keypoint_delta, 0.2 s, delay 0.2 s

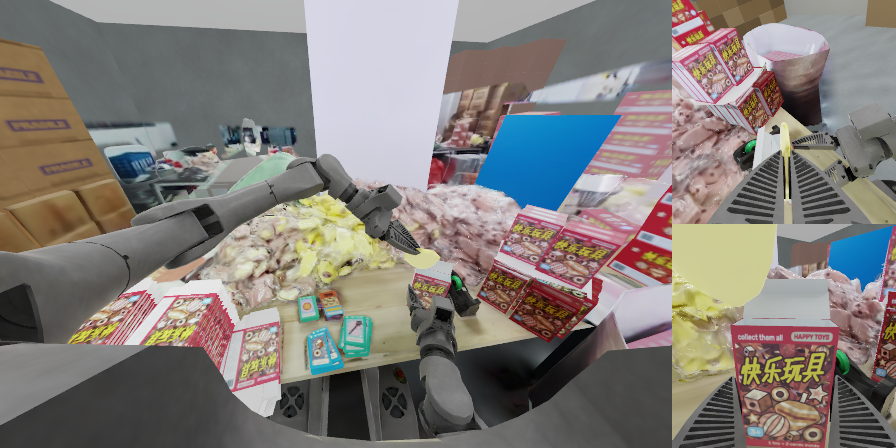R 301 509 435, 35 22 91, 94 0 -35, 108. L 227 339 444, 77 61 -19, -42 26 -87, 5. Base. Camera 599, 0 50 87, 100 0 0

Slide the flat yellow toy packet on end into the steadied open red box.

R500500500504500499496500502 L529499511505491490500499484 B500500500
